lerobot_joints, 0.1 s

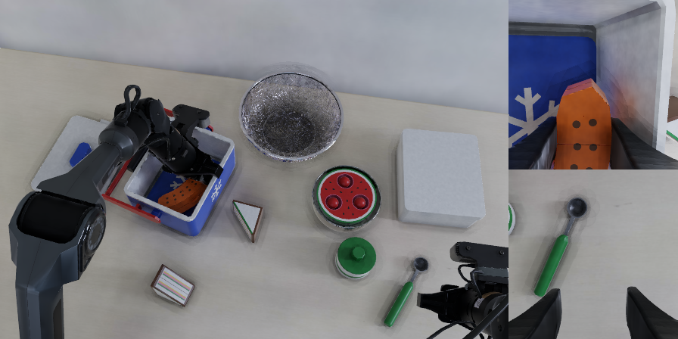R joints 9 67 -39 2 46 -2, 244 -295 147, 33 0 -94, 0 -100 -1, 46. L joints -3 124 -93 -26 60 26, 437 175 66, 4 -36 -93, -31 -89 33, 36. Camera 8 -3 963, 45 7 -89, 16 -99 0
{"right_j1.pos": 8.8, "right_j2.pos": 66.7, "right_j3.pos": -39.1, "right_j4.pos": 1.9, "right_j5.pos": 45.9, "right_j6.pos": -1.7, "right_grip.pos": 46, "left_j1.pos": -3.1, "left_j2.pos": 124.5, "left_j3.pos": -93.1, "left_j4.pos": -25.7, "left_j5.pos": 59.5, "left_j6.pos": 25.9, "left_grip.pos": 36}

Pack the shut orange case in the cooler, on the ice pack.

{"right_j1.pos": 8.8, "right_j2.pos": 66.7, "right_j3.pos": -39.1, "right_j4.pos": 1.9, "right_j5.pos": 45.9, "right_j6.pos": -1.7, "right_grip.pos": 46, "left_j1.pos": -3.4, "left_j2.pos": 124.2, "left_j3.pos": -92.1, "left_j4.pos": -25.7, "left_j5.pos": 58.6, "left_j6.pos": 26.6, "left_grip.pos": 29}
